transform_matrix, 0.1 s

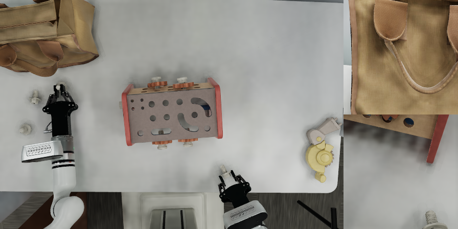R 193 -162 43, 43 21 -88, 43 -90 0, 31. L 457 322 53, 92 15 -37, 16 -99 -1, 12. Camera 489 4 858, -13 0 -99, 0 -100 0
right matrix: 0.789 0.435 0.434 0.193 0.380 -0.901 0.211 -0.162 0.482 -0.002 -0.876 0.043; gripper: 0.031
left matrix: 0.367 0.156 0.917 0.457 0.048 -0.988 0.149 0.322 0.929 -0.011 -0.370 0.053; gripper: 0.012

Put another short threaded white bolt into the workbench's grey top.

right matrix: 0.789 0.435 0.434 0.193 0.381 -0.900 0.211 -0.162 0.483 -0.001 -0.876 0.044; gripper: 0.018
left matrix: 0.369 0.158 0.916 0.456 0.051 -0.987 0.150 0.323 0.928 -0.008 -0.373 0.056; gripper: 0.000
